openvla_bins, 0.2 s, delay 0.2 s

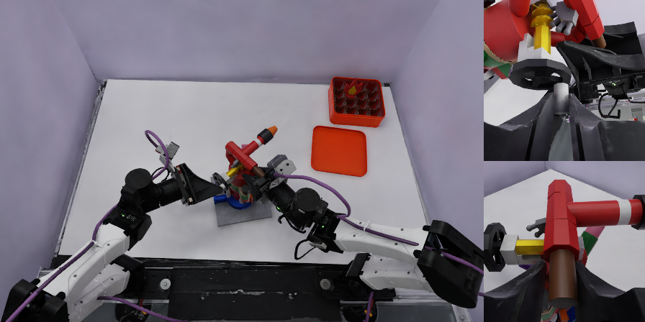R 23 30 852, -66 -65 37, 75 -57 34, 24. L -64 69 828, 88 -34 33, 28 -19 -94, 14. Camera 965, 0 -51 -86

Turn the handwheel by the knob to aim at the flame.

128 128 128 128 128 128 0 128 128 128 128 128 128 22
